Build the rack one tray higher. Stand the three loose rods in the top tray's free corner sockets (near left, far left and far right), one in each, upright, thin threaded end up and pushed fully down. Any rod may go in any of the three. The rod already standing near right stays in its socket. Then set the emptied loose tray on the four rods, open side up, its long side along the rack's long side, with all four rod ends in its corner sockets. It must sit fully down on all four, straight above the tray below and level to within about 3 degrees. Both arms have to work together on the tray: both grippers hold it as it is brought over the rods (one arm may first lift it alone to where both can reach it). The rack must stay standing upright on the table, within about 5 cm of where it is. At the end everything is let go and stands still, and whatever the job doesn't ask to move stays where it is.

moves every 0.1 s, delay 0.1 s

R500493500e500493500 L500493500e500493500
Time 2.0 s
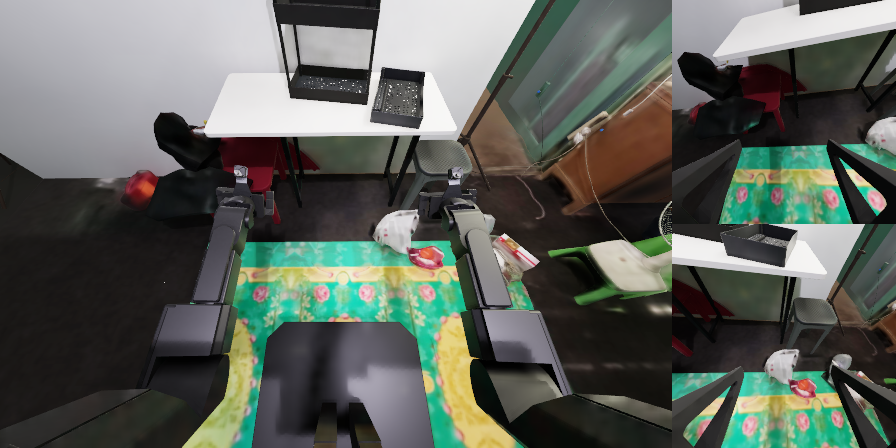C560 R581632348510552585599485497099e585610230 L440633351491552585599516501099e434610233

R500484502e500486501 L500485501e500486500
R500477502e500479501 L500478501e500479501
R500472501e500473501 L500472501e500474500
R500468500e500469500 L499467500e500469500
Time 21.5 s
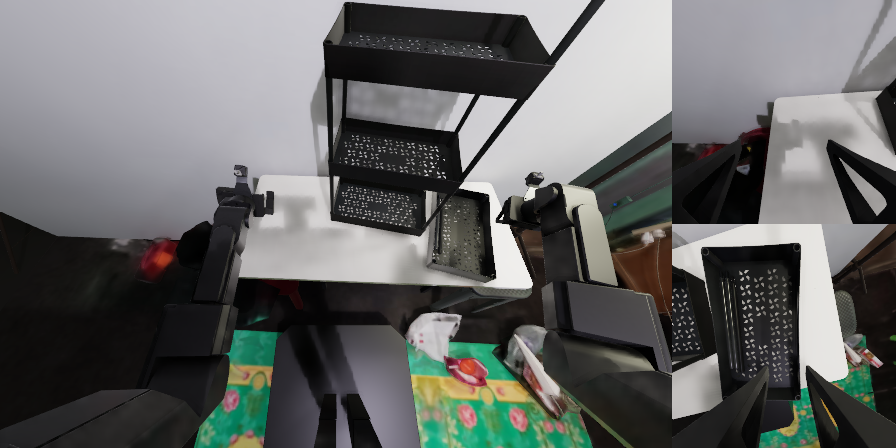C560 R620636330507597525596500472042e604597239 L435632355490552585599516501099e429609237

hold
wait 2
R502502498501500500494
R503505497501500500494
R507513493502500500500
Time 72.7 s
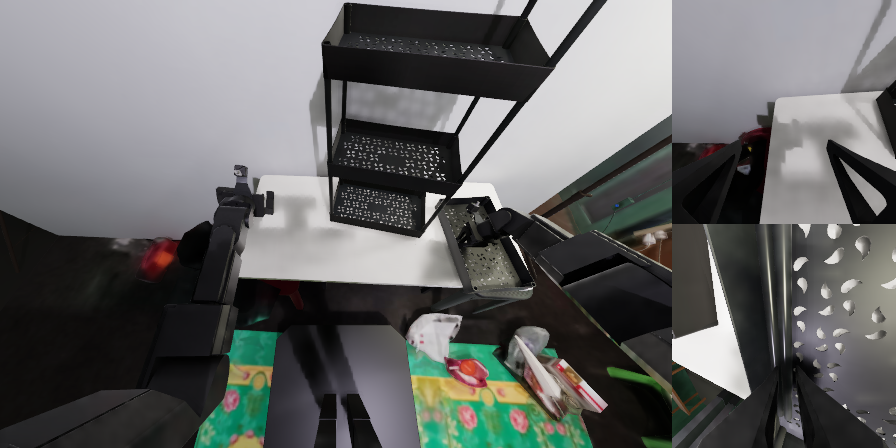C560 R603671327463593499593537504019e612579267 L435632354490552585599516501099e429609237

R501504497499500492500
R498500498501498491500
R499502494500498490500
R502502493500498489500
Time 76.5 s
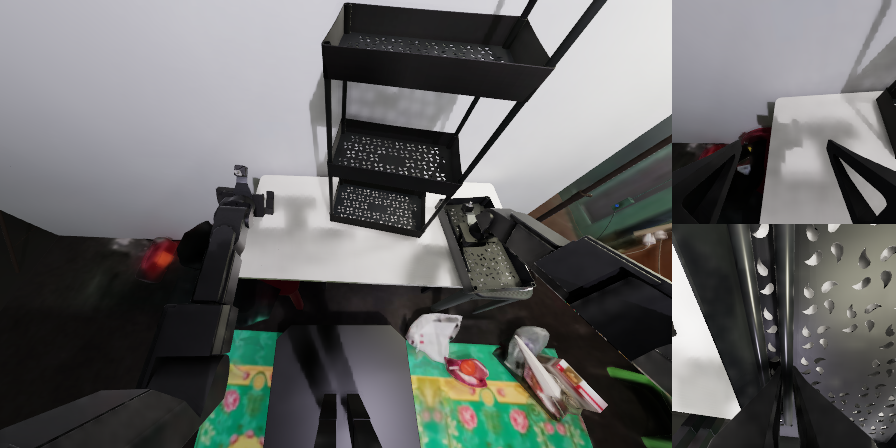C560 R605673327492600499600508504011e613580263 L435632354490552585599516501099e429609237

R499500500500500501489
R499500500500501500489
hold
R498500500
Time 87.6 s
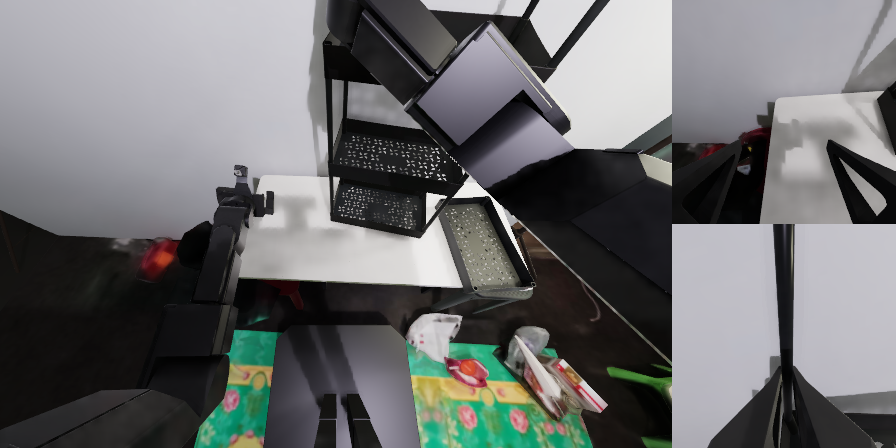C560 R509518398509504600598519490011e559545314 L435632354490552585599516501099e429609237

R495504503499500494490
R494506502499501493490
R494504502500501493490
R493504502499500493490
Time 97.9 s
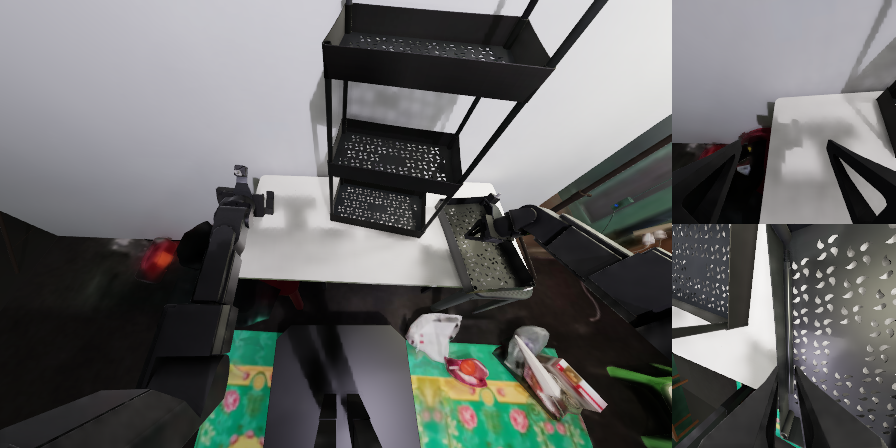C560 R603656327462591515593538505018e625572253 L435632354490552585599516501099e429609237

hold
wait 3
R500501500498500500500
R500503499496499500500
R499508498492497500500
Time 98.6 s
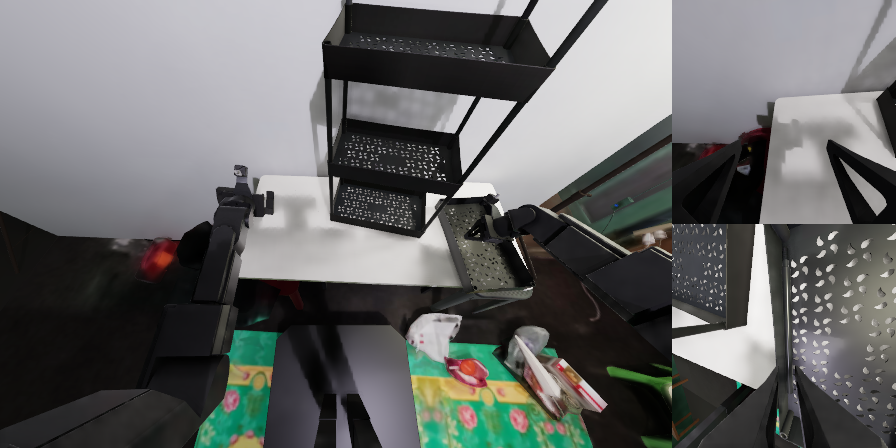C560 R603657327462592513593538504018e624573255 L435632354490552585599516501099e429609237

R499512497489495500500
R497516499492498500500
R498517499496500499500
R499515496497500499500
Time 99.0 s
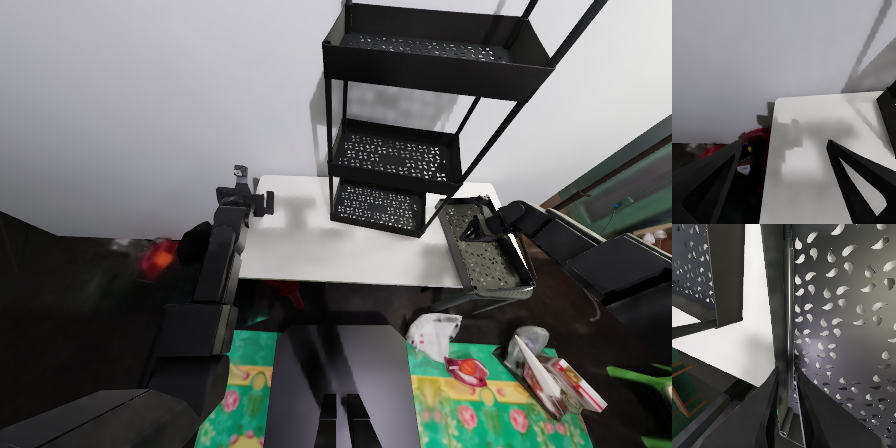C560 R601663327462592501592538505018e619574261 L435632354490552585599516501099e429609237

R499511498497500500500
R499507500
R499506500
R499506498
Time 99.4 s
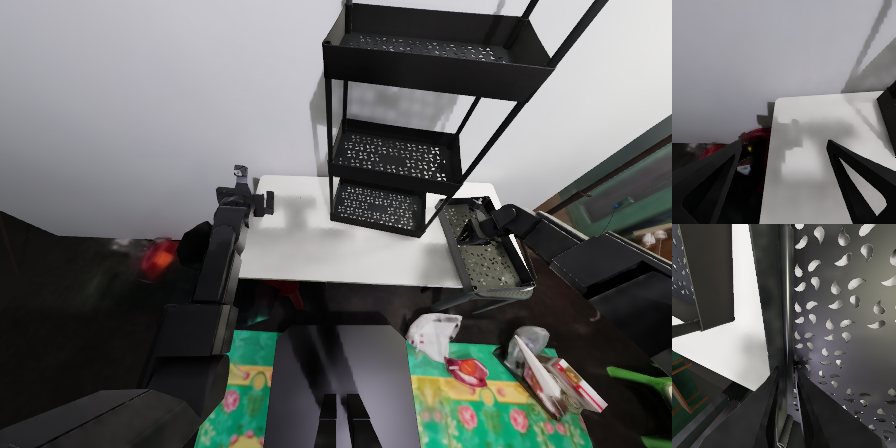C560 R600666326462592499592538505018e617576264 L435632354490552585599516501099e429609237

R498506499
R496506500
R497504500
R499502499
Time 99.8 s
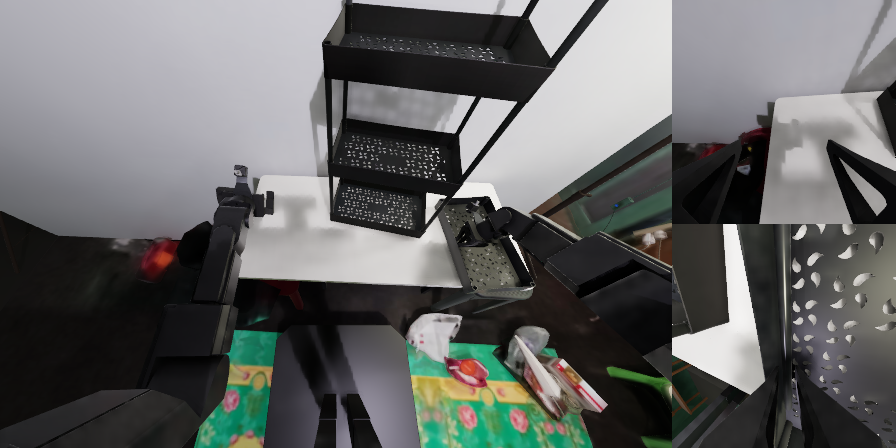C560 R600669326462592498592538504018e615577265 L435632354490552585599516501099e429609237

hold
hold
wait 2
R498500499499500499500
R497501499
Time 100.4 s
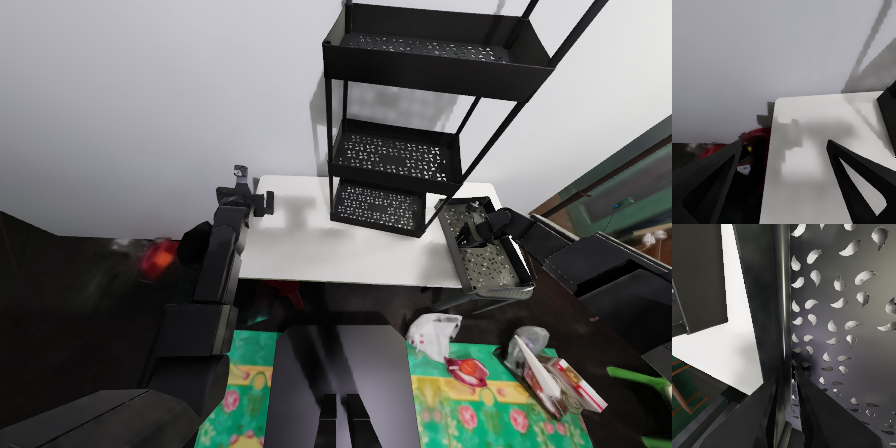C560 R600669326463593498593537503018e615577265 L435632354490552585599516501099e429609237

R494501499
R493502500
R494502499
R495503499
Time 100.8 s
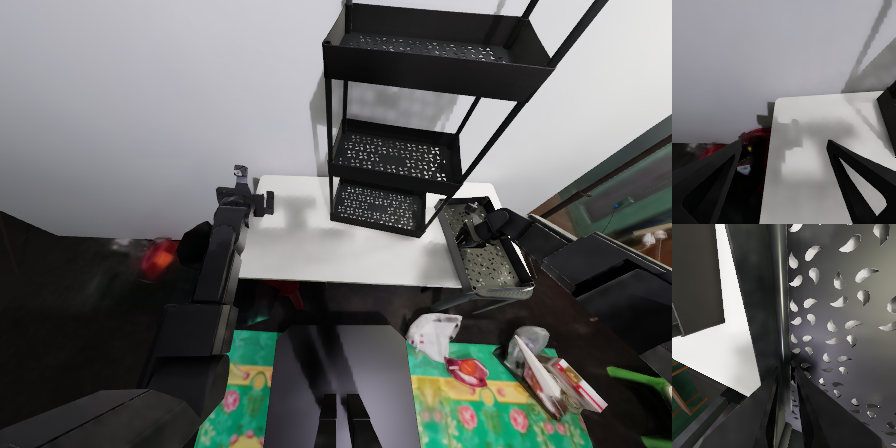C560 R599670326463593498593537503018e614578265 L435632354490552585599516501099e429609237

R496503499
R498504499
R500504500
R501503500
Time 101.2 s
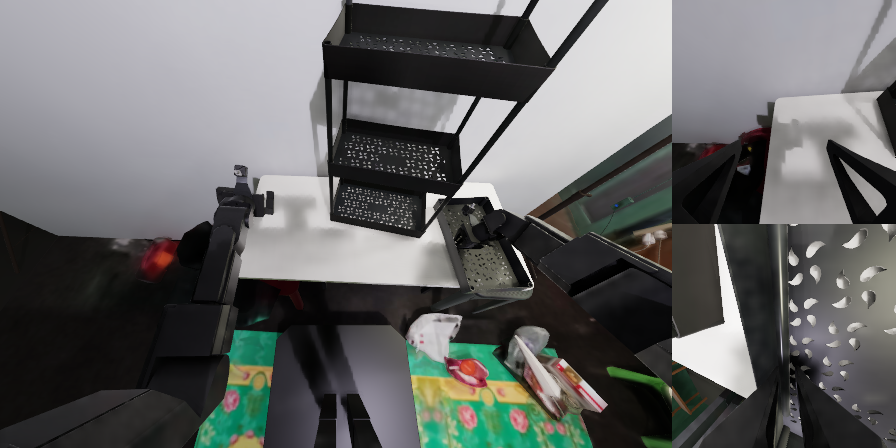C560 R598671326462593498593538504018e613578266 L435632354490552585599516501099e429609237

R502503499
R504503497
R506502498500500494500
R507503498500500488500
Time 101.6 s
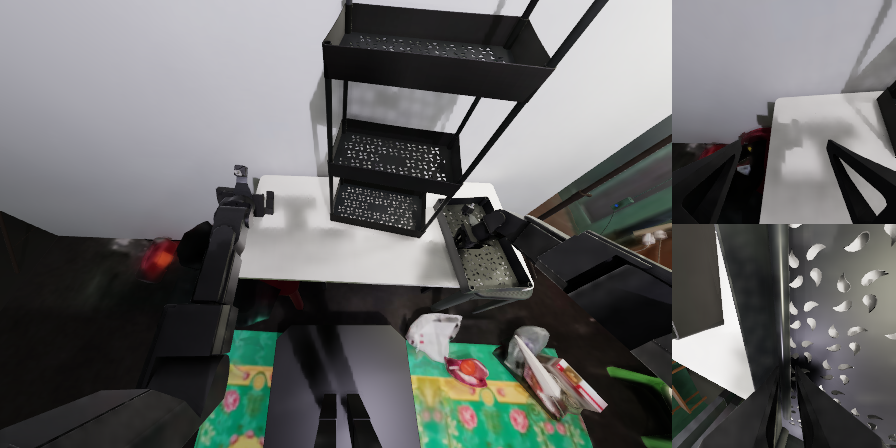C560 R599672327466594499594534504017e613578267 L435632354490552585599516501099e429609237

R503500497500499488500
R502501494500499488500
R504501493501498487500
R505500494501498487500
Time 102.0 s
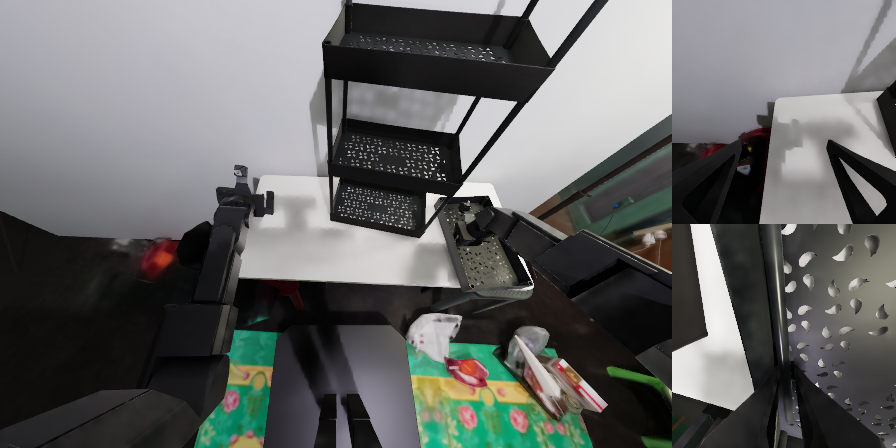C560 R600672328484599500599516504017e613578266 L435632354490552585599516501099e429609237

R504501493500499492500
R501501494
R503502494
R503502494
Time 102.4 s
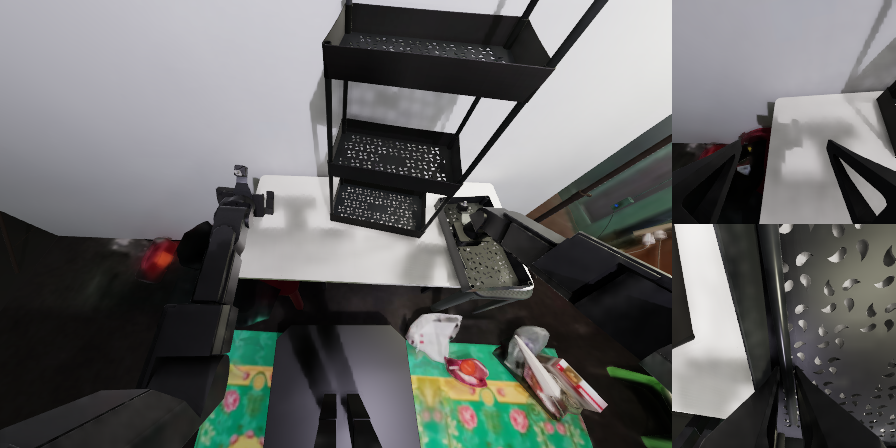C560 R601673328491600500599509505017e614579265 L435632354490552585599516501099e429609237

R503502494499500500482
R502501494499500500482
R503501494499500500489
R502501495499500500489
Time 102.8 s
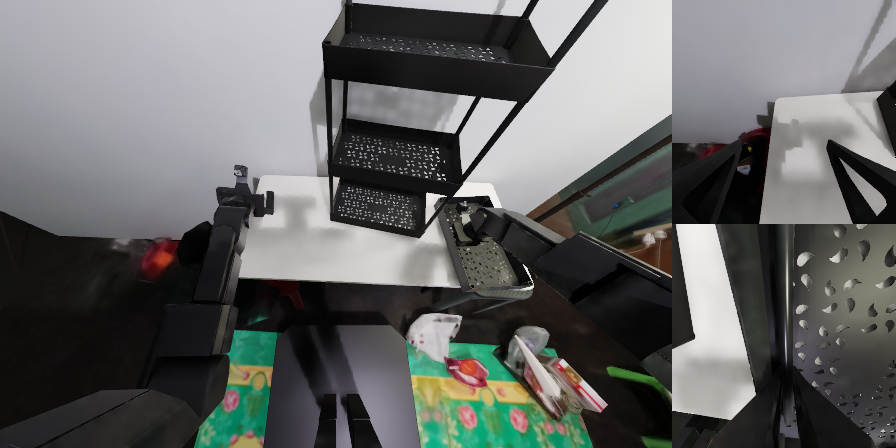C560 R600673328491600500599509505011e614578265 L435632354490552585599516501099e429609237

R503501494499500499489
R502501496
R502501496
R501501498
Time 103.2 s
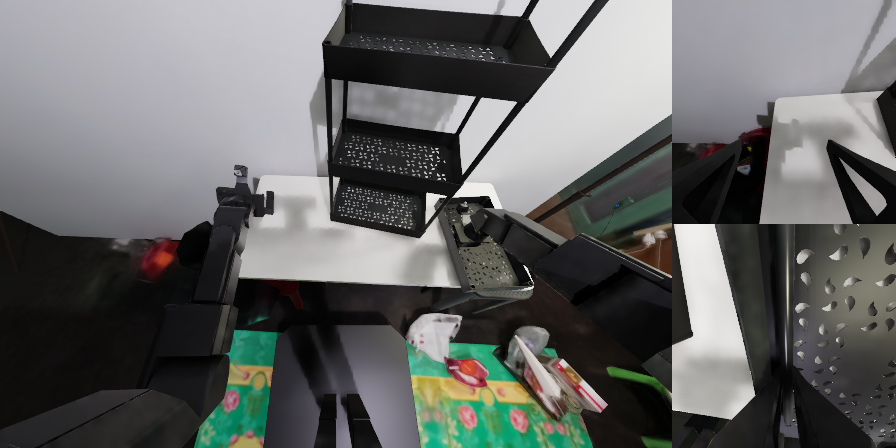C560 R601673327491600500599509505011e614578264 L435632354490552585599516501099e429609236

R501501498
R501501498
R501501498
R501501498
R501501498
R501495498
R501489498
R500473500
R497458507
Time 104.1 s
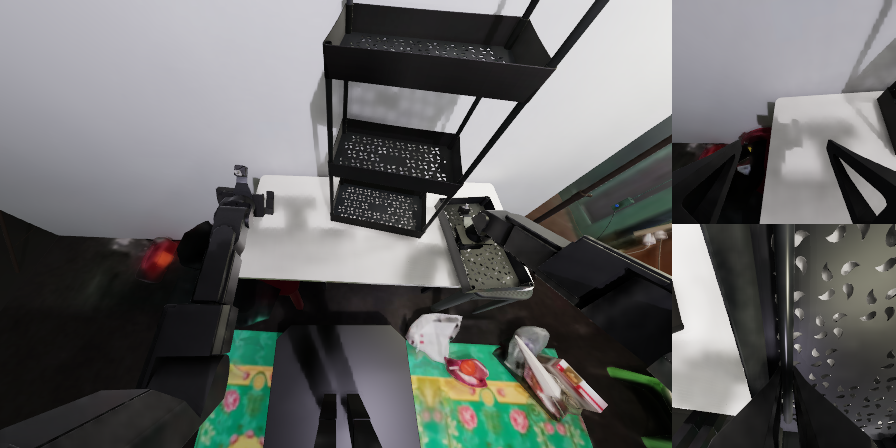C560 R603671323493600495600507504011e617576262 L435632354490552585599516501099e429609237

R493439515505499503490
R490429517506499504490
R485433508514500505490
R479441497520501506490
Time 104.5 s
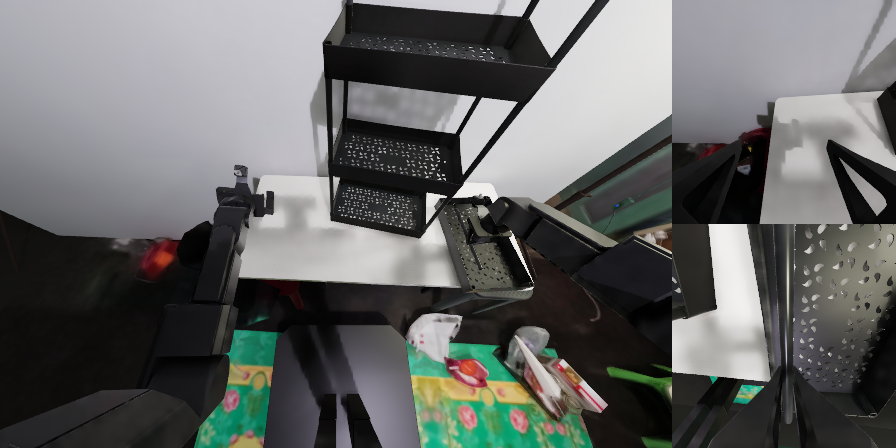C560 R603650324492600501600508501011e626570253 L435632354490552585599516501099e429609237

R470452479523500507490
R465453477527501509490
R463455473528501510490
R465458473528502508490e509489444
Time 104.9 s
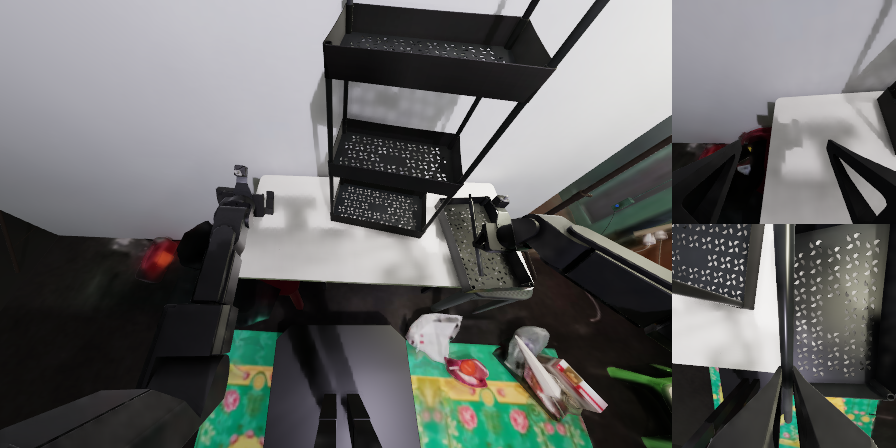C560 R595638311486593534599515500011e634564233 L435632354490552585599516501099e429609237

R463456475527501509490e503494448
R460452480529501510490
R455443490528501510490
R450438496527500511490
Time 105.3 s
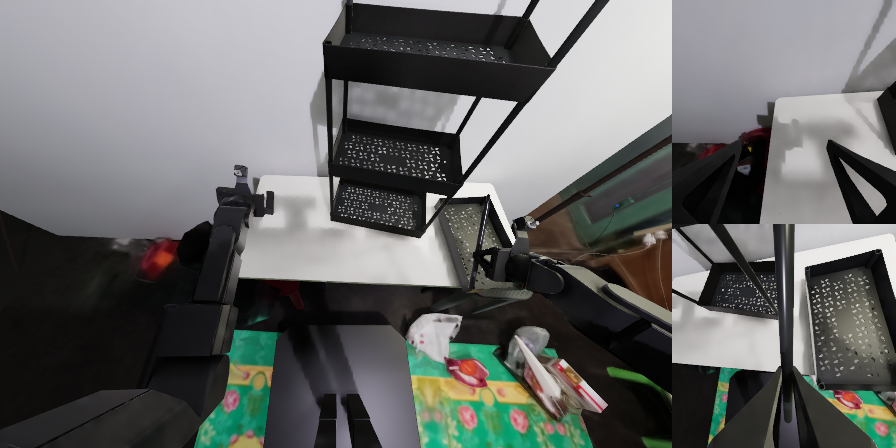C560 R583626299481575564597523503011e635562215 L435632354490552585599516501099e429609237

R445431508526499512490
R448429513523499510490
R448429519522497510490
R447428522520496510490
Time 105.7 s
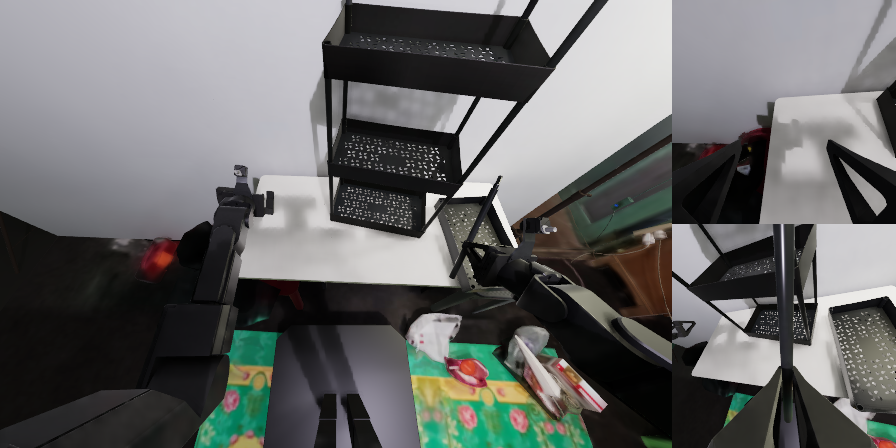C560 R564604302473550582594531512011e629571211 L435632354490552585599516501099e429609237

R451429526518496509490e471545528
R450429527517495509490e465547538
R453429529516496509490
R454430529515495508490
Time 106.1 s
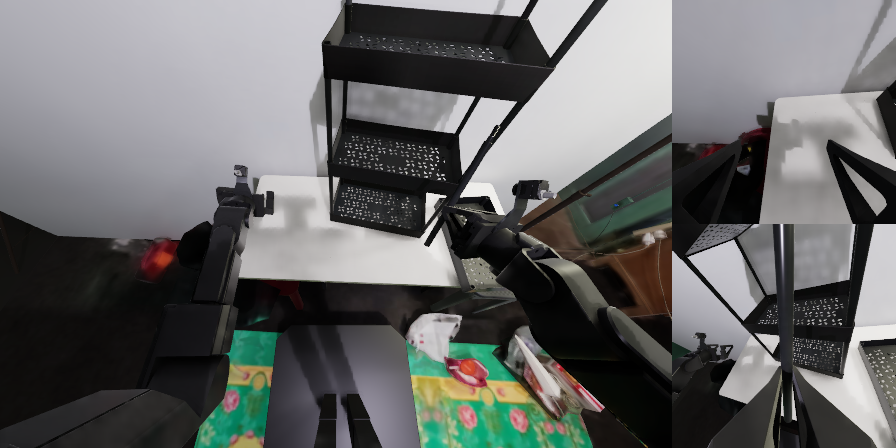C560 R546583312465534588591535522011e618586225 L435632354490552585599516501099e429609237

R456429529516495507490
R456431528514495507490
R457431529514495507490e448514572
R457432530514495506490e446506570
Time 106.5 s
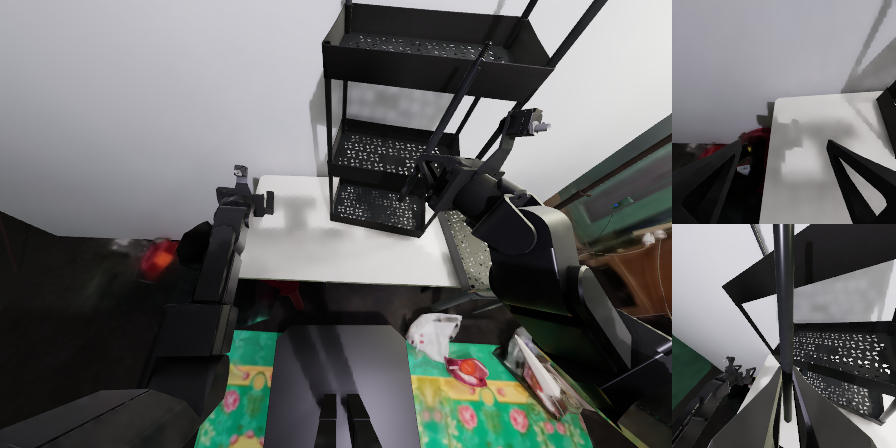C560 R529559323458517589587536535011e602594251 L435632354490552585599516501099e429609237

R461438533511498506490
R462437534511498504490
R464436535511498503490
R466438537509499502490
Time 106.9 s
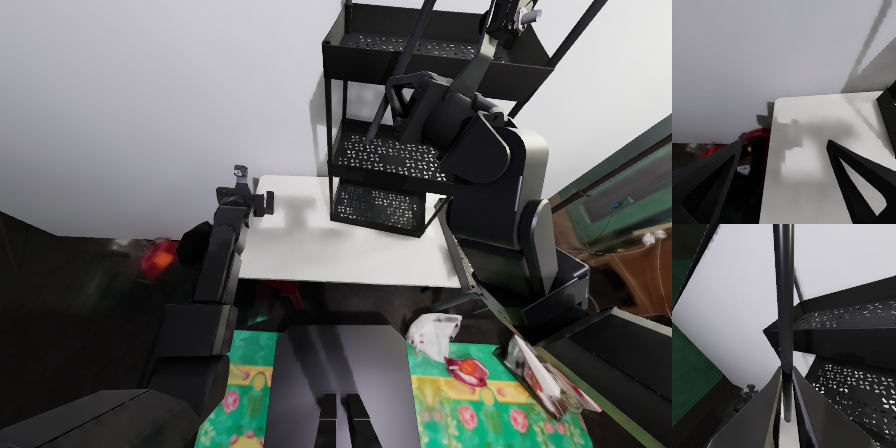C560 R514538335453503588583535543011e583591277 L435632354490552585599516501099e429609237

R471443539507501500490
R475445539505502499490e464462548
R481455536503503498490e471464538
R486461534502504499490
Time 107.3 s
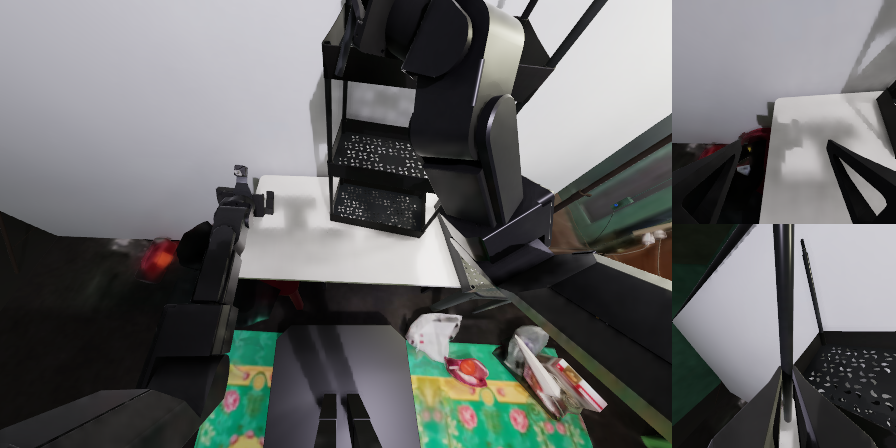C560 R502521349454501589584531544011e571579294 L435632354490552585599516501099e429609236

R493473529502504499490
R494483524502503499490
R497492513
R499497506
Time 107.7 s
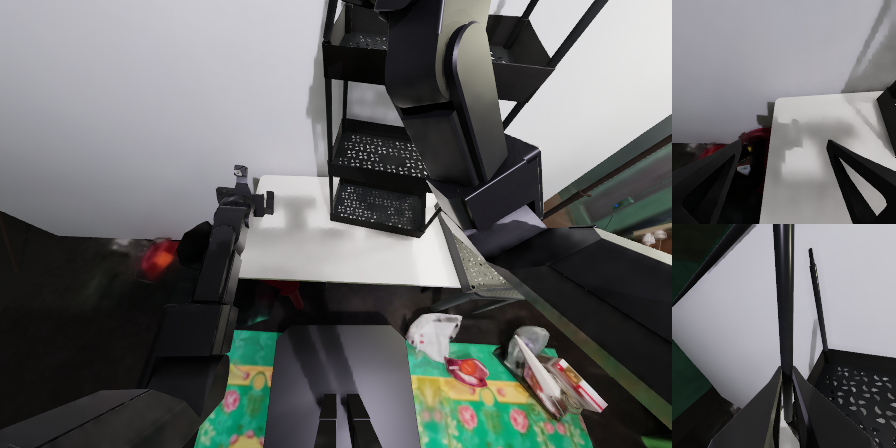C560 R499518359458502591588527540011e567573300 L435632354490552585599516501099e429609237

R500494500
R501493500
R501491500
R501491500
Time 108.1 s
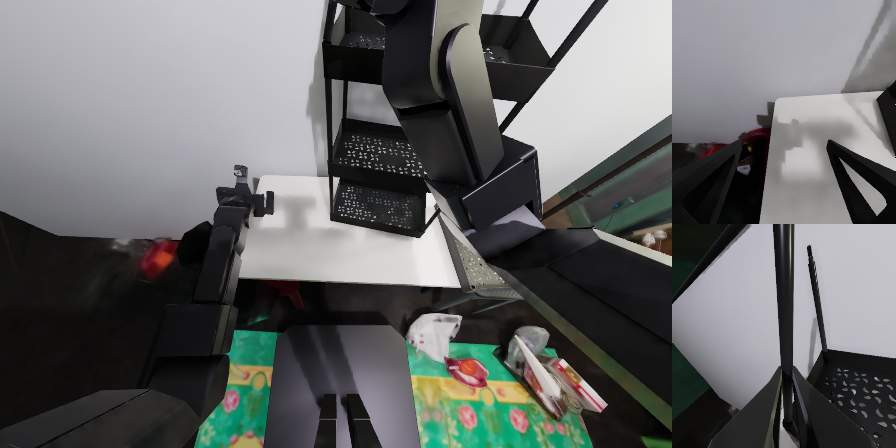C560 R499518359458501591587527540011e567573300 L435632354490552585599516501099e429609237

R501491500
R501491500
R500492499
R500493499
R501494500
R501495500
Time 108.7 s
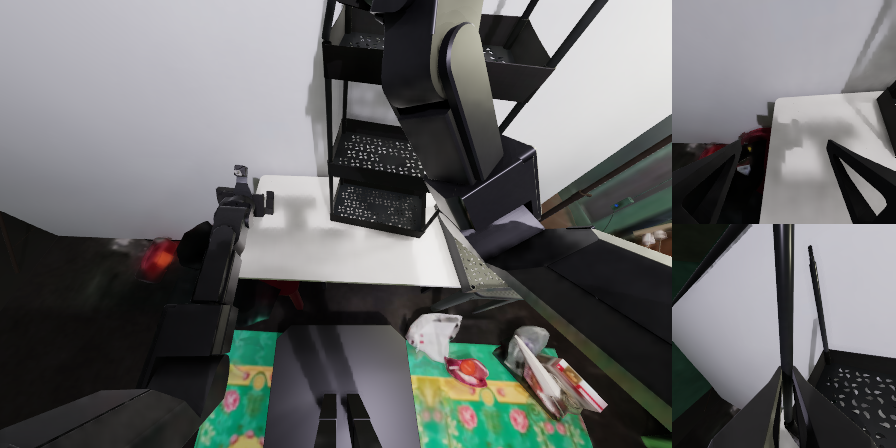C560 R499517359458501591587528541011e566573300 L435632354490552585599516501099e429609237

R501496500
R500496499
R500497499
R500498500
hold
